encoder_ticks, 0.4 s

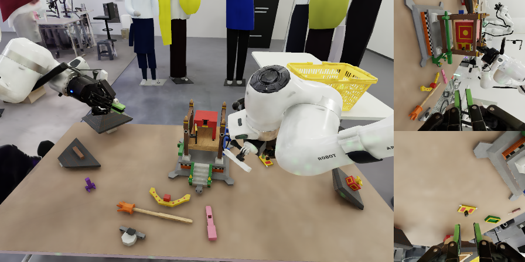R joints 35 -15 1 -146 -39 138 -70, 428 -180 136, 44 -22 -87, 65 75 14, 24. L joints -19 12 34 -111 -62 77 35, 508 276 229, -22 -90 -37, 6 -39 92, 12. Camera -101 18 577, 82 1 -57, 3 -100 2
2447,1872,2062,391,1602,3614,1252,24,1829,2190,2431,783,1342,2926,2444,12

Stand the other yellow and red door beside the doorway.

2412,1928,2011,428,1660,3610,1235,24,1829,2190,2431,783,1342,2926,2444,12
